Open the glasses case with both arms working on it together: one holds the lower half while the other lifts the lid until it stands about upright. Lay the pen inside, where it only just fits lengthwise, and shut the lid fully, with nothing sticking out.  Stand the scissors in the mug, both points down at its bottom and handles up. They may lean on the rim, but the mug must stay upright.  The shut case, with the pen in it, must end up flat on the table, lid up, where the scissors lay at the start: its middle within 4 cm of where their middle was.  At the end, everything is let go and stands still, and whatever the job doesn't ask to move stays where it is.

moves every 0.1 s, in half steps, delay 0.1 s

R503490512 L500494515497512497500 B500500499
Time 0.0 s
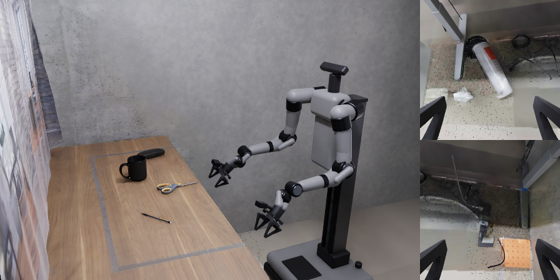C520 R501746750428568485462479590089e612690784 L555745620436567462465518592089e659689673

R507486525496500500500 L503492529497524492500
R507476540495502502500 L499474549492546488491
R513480547496502500500 L501466559487560484491
R516470550494500500500 L503456566484568482488
R515458556493500501500 L500448563481570483493
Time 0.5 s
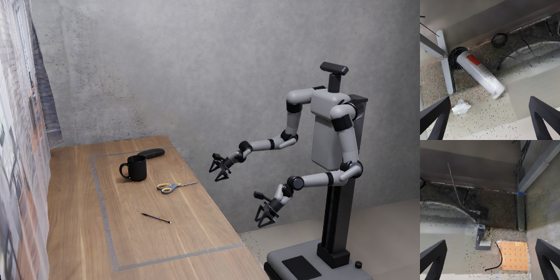C520 R502738757426565484463481591089e616691790 L552739634431570484502525597079e665684664

R516454565492502503500 L497446564479572483489
R519456562492500503500 L494446565481574483492
R521458563493500501500 L488440569481576488490
R519456562493500501500 L485434567480576490494
R516454559490500502500 L487438573481576488492
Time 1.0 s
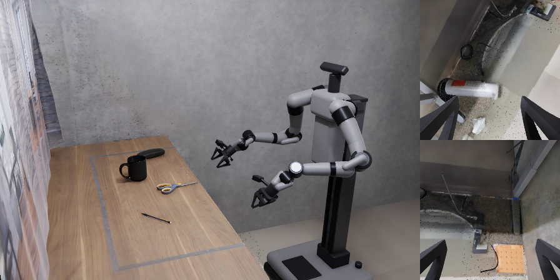C520 R505724773422559480465485593089e624691800 L552728655443580516564531570062e665667647

R518454560490500502500 L485440572481576488495
R518456560490500502495 L484440569480574490494
R516456559492498503495 L485444567480574490500
R516456559492498503500 L485442578480576490500
R516452559490500502500 L484442580480576490500
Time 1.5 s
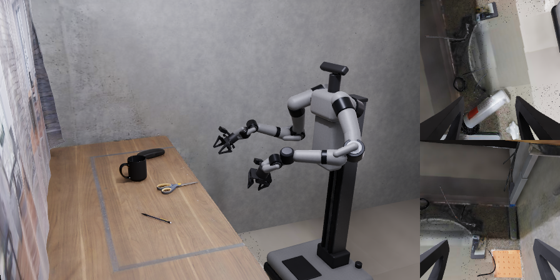C520 R507710789419553476466490594085e631689806 L551715675472590533596527508052e653653642

R516454555490500502500 L484442580480576490500
R515456552490500502500 L484442580482576490500
R514462549491500501500 L483442582482576490500
R513466547493500501500 L484442584482576490500
R509474536493500501500 L485448578483568493500e408440559
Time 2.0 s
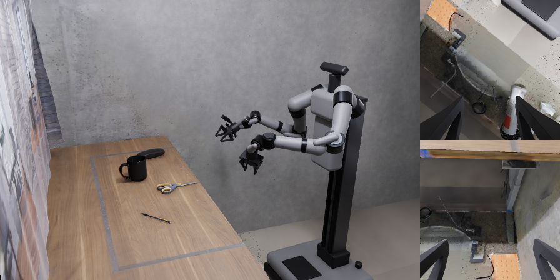C520 R511697803417548473467496594085e634688809 L549702694504596527581513442052e633645650

R509480530 L485452572487562495500e417434563
R508486523496500500500 L487458551489548495500
R506488522 L489462543491538496500
R506492518494498500500 L495478533494528498500e463460541
R503488519 L495486522496518498500e474458532
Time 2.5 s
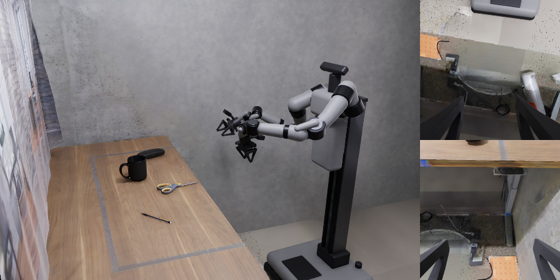C520 R512691809416546472467497594085e635687810 L548693708518598511548501412052e617635663

R503496514 L494490508498510499500
L493492506
L498496504
hold
hold
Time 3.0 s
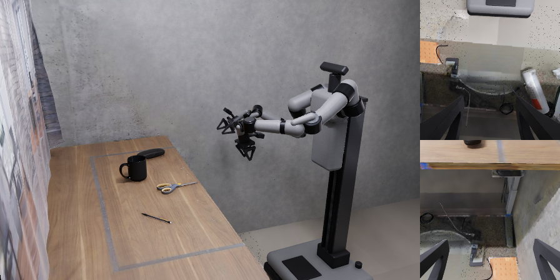C520 R513690811416545471467498594085e636687811 L547692710520598509543499410052e614630667

hold
hold
B505500500
B510501500
B514501500
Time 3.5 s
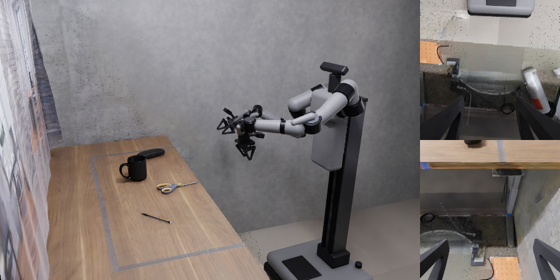C520 R512690811416545471467499594085e635687811 L547692710520598509542499409052e613630666

B518502500
B519503500
B519503500
B519503500
B519503500
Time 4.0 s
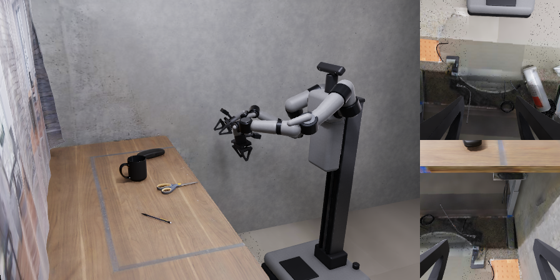C520 R508690809416546471467499594085e630687809 L542692708520598509542499409052e609630664

B519503500
B519503500
B519503500
B519503500
B519503500
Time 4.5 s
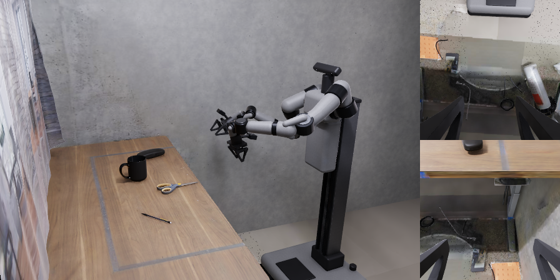C520 R502690806416546471467499594085e625687806 L536692705520598509542499409052e603630661

B519504500
B519504500
B519504500
B519503500
B519503500
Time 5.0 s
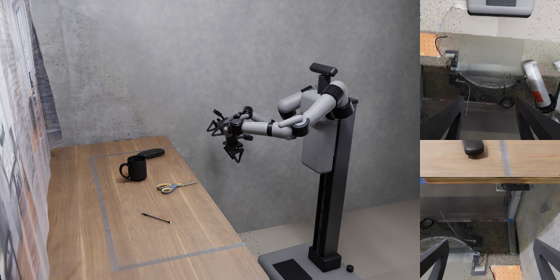C520 R497690803416546471467499594085e619687802 L531692701520598509542499409052e598630658

B519503500
B519503500
B519503500
B519503500
B519503500
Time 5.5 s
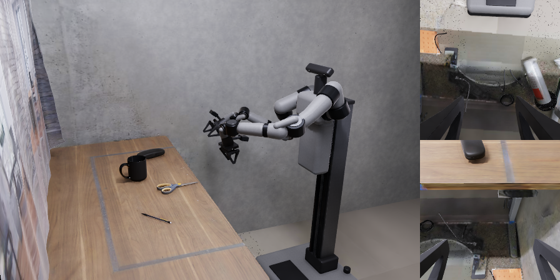C520 R491690800416546471467499594085e614687799 L525692698520598509542499409052e592630655

B519503500
B519503500
B519503500
B519504500
B519504500
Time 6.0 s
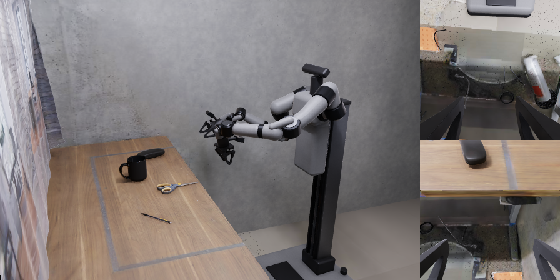C520 R486690797416546471467499594085e608687796 L520692695520598509542499409052e587630652

B519504500
B519503500
B519503500
B519503500
B519503500
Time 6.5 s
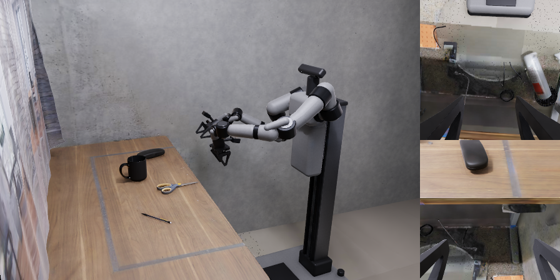C520 R480690794416546471467499594085e603687793 L514692692520598509542499409052e581630649

B519503500
B519503500
B519503500
B519503500
B519503500
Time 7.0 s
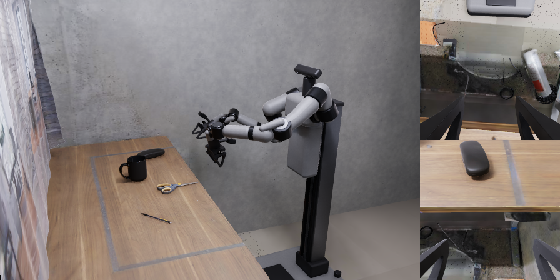C520 R475690791416546471467499594085e597687790 L509692689520598509542499409052e576630646

B519503500
B519504500
B519504500
B519504500
B519503500
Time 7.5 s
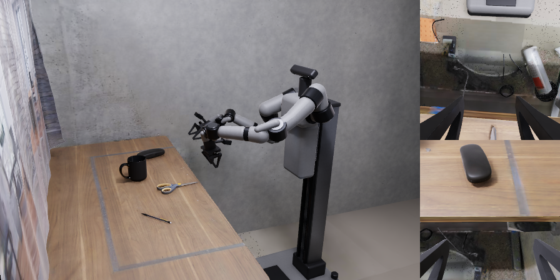C520 R469690788416546471467499594085e592687787 L504692686520598509542499409052e570630643

B519503500
B519503500
B519503500
B519503500
B519503500
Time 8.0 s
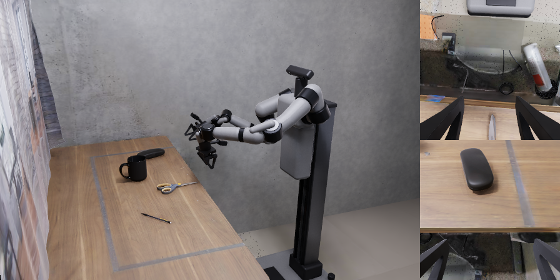C520 R464690784416546471467499594085e586687784 L498692683520598509542499409052e565630640

B519503500
B519503500
B519503500
B519503500
B519504500
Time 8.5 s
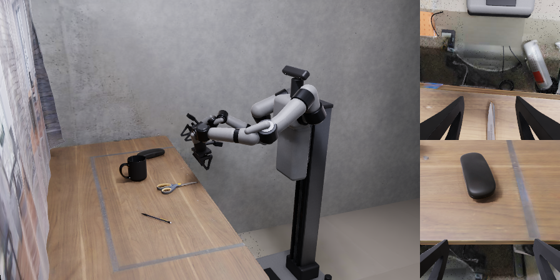C520 R458690781416546471467499594085e581687781 L492692680520598509542499409052e559630636

B519504500
B519504500
B519503500
B519503500
B519503500
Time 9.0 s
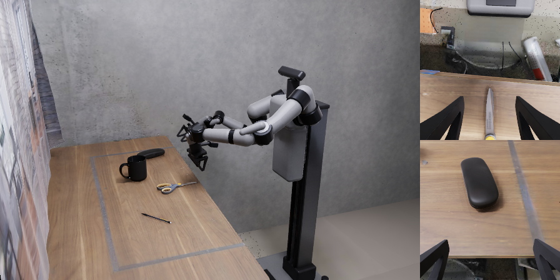C520 R453690778416546471467499594085e576687778 L487692677520598509542499409052e554630633

B519503500
B519503500
B519503500
B519503500
B519503500
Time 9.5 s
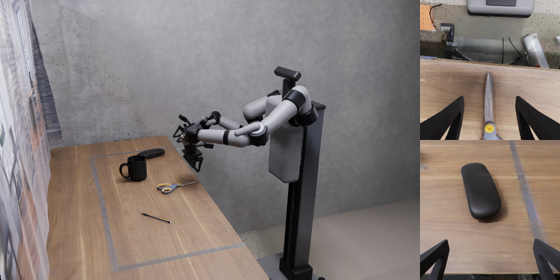C520 R447690775416546471467499594085e570687775 L482692674520598509542499409052e548630630

B519503500
B519503500
B519504500
B519504500
B519504500
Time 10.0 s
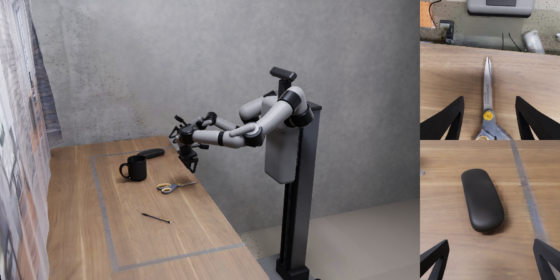C520 R442690772416546471467499594085e564687772 L476692671520598509542499409052e543630627

B519503500
B519503500
B519503500
B519503500
B520503500
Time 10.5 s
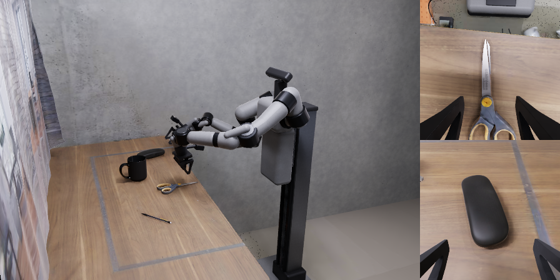C520 R436690769416546471467499594085e559687769 L471692668520598509542499409052e537630624

B520503500
B519503500
B519503500
B519503500
B519503500
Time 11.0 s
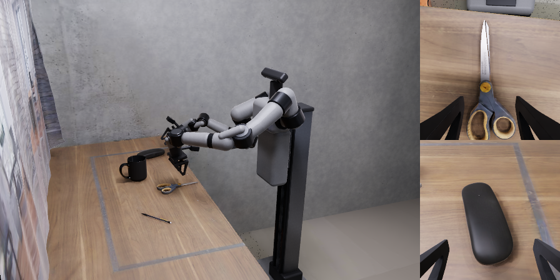C520 R431690766416546471467499594085e553687766 L465692665520598509542499409052e532630621

B519504500
B514503500
B509502500
B505502500
hold
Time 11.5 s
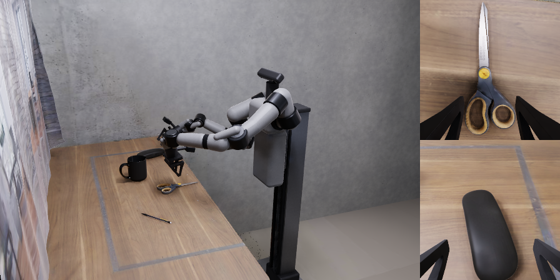C520 R426690764416546471467499594085e549687763 L461692662520598509542499409052e527630619

hold
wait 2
L498522504498498506500
L500544506495496511500
L501560507495494511500
L504568506496492509500e504496502
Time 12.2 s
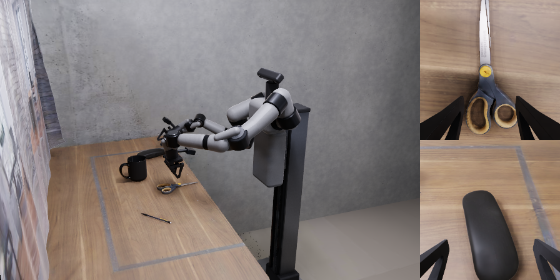C520 R426690763416546471467499594085e549687763 L460696663514599506542500409052e528631618

L502556501498494506500e497488507
L493538495
L484520496
L496524505
L498518504
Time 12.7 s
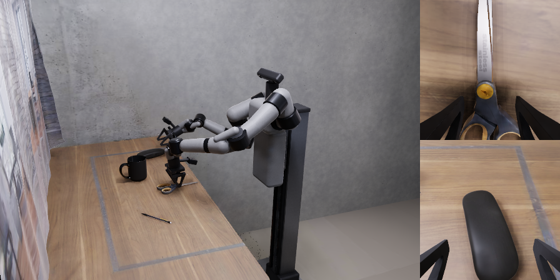C520 R426690763416546471467499594085e549687763 L460707663511599505543500410052e528632619

L500512500e498496506
L500506500e498494504
hold
L497498503
L497498503
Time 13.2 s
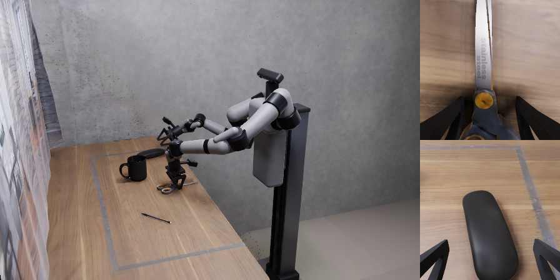C520 R426690763416546471467499594085e549687763 L461709663512599505544499410052e527632619

L497498503
hold
hold
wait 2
L498502499500498500460
L498500499500500500460
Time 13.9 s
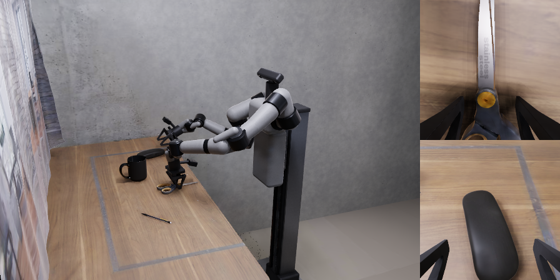C520 R426690763416546471467499594085e549687763 L461709664512599505544500410045e527632620

L500500500500500500462
L500500500500500500473
L502500501500500500473
L502500501500500500473
L499468497
L496434494
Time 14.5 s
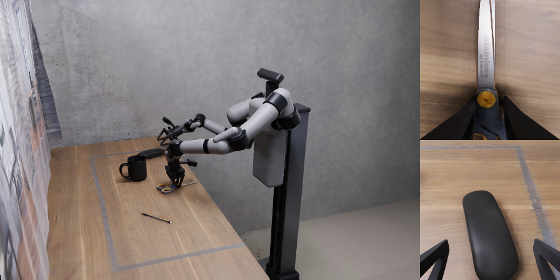C520 R426690763416546471467499594085e549687763 L461709664512599506544500410028e527631620

L470406498494502515490
L448400504490504528490
L421392519484510543490e494432515
L397384524481512555490e488434528
R502522505500502500500 L387378533479516561490
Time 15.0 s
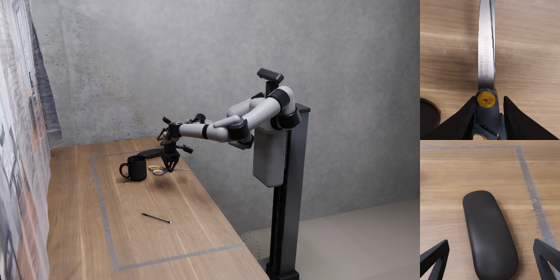C520 R426690763416546471467499594085e549687763 L448686665490600499541503409028e527620620

R504542510499504502500 L390382541480516563490
R507554509 L392398546477516566490
R508554512 L395410554476518568490
R503540508 L408432559477518564490
R502536505 L422452556481514557490
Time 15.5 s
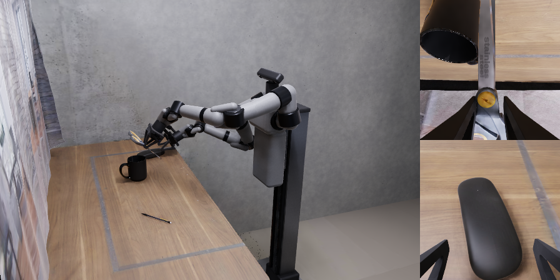C520 R426698764416545471467499594085e551688762 L420660674436576486526504404028e524611628

R503534503 L440466544485512546490
R503536503 L449472533488508538490
R502532505 L465482522492506525490
R503528503 L480492518494504515490
R503516503 L490496509497502507490
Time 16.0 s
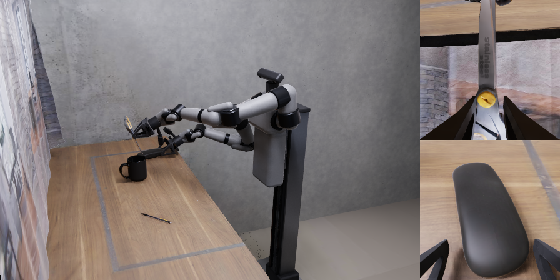C520 R426706764416545471467500594085e553688761 L406651683413548485517501401028e521612636

R503510503 L497500503
R503506503 L499504497
R503506503 L499504497
R501506503 L499504497
R501504503 L499504497
hold
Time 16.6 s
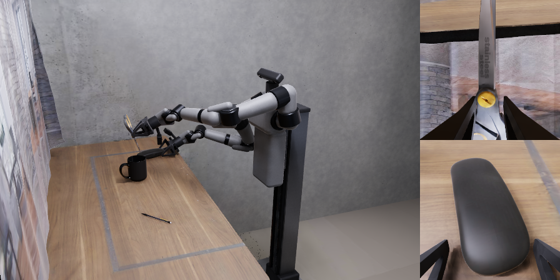C520 R427707764415545471467500595085e553689760 L406651684412546486516500401028e520613637

hold
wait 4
R502498505503502499500 L501506503500514500490
R502496512 L501510503500526500490
R501498509503500499460 L502524490497538497490
R500498504502500501460 L502536490495550496490
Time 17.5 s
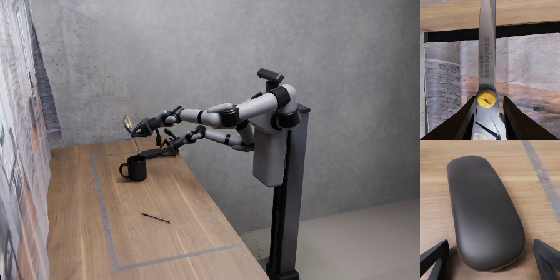C520 R427707766415545473469499595078e553689760 L405652686410544498503502400028e521613636

R500498500500500500460 L504558495495542496490
R502500501500500500460 L502578490497526497490
R500500500500500500460 L506594500498512495490
R500500500501500498460 L504592506
L504568512
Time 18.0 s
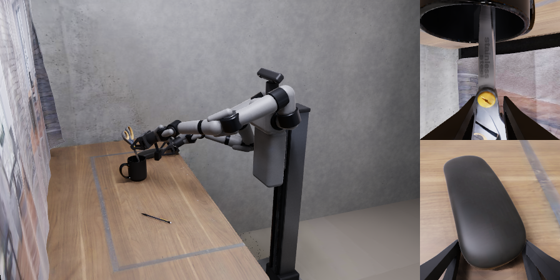C520 R427707766415545473469498595061e553689760 L405668684413546520477499403028e521619634

L503554508
L501536503
L499528502
L499514502
L500504504
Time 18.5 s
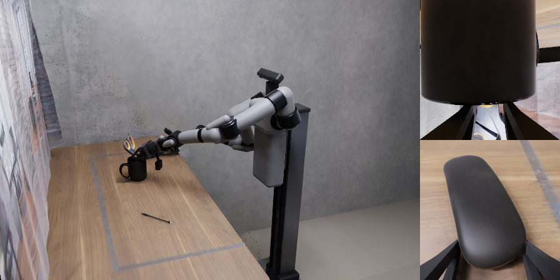C520 R427707766415545473469499595061e553689760 L405679685414546520477500403028e520626636

L498498504502502501523
L499498502502502501523
L501498498500500500521
hold
hold
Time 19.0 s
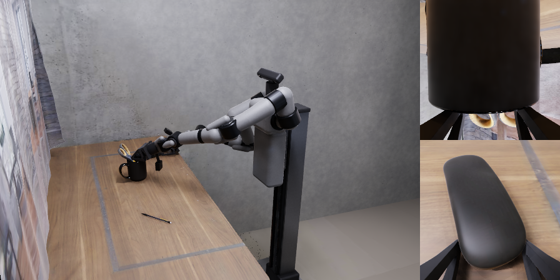C520 R427707766415546473469499595061e553689760 L405680686414546521476500403049e520626636

hold
hold
R500470496499498502490
R499438493
R503432473498486504490
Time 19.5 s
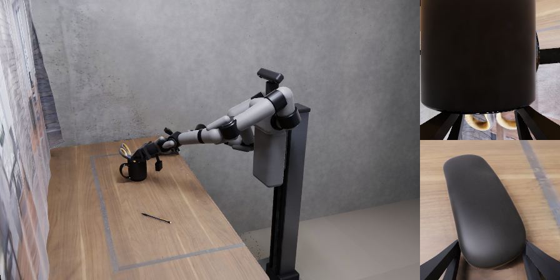C520 R428706767416547475470499596061e553688761 L405680685414546521476500403049e520626636

R509446452498474504490
R523468419499454502490 L522484494
R533484395499440502490 L545464486
R541494381497432501490 L564446472500496500500
R543494381497432501490 L571440460500494500500
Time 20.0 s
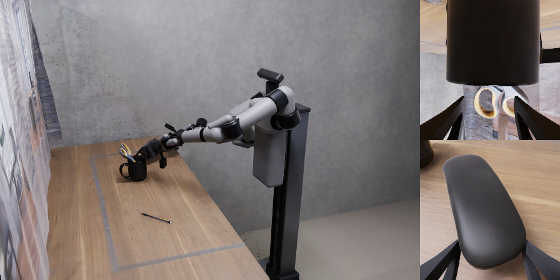C520 R433697751428547448441499581061e554684767 L412676686415547522476502403049e523623629

R542488379499432502490 L563456457515484491505
R540484373498432504490 L550472453528474484505
R538486366498432504490 L542494450542464472510
R537486364498432504490 L544508451551458465508
R531482361500434504490 L546518447555456462511
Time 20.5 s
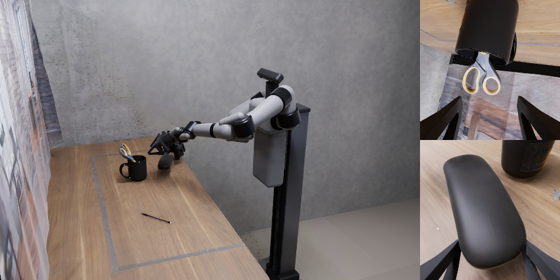C520 R445698719470546416406501534061e548678774 L428669677419557518497526404058e533617613

R528482364500440504490 L547522448555454460508
R523480371500446506490 L545520449555454462510
R519478382500450506490 L545520454555454462507
R511478405498460506490 L545522458555454460509
R505474420498468506490 L544522462554454459506
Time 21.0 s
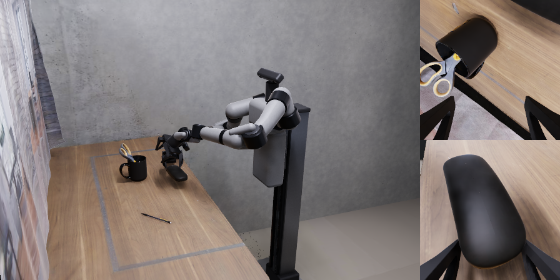C520 R454699686513546412401502486061e527671774 L440672667436573522547560435072e543624602

R499478445496480505490 L544522468554456460506
R504480460494484504490 L542522476554456460500
R499486482497492503490 L540522482554454460500
R499488491 L540522488556454460500
R500490496 L539522495556456460500
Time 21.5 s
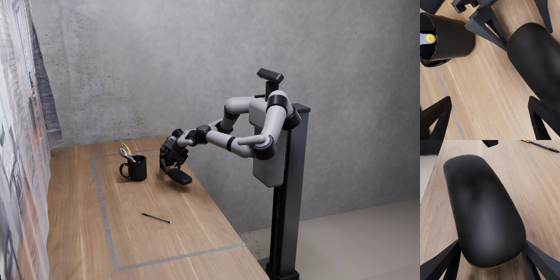C520 R454697676524546415404501473061e518670768 L451676662452579538583555492078e551633596

R502490496 L538524492554456460500
R502490496 L535522495551456461500
R502492496 L533522494548458464500e527570503
R500492496 L528520496540468471500e525566508
R499494497 L523520501534474475500
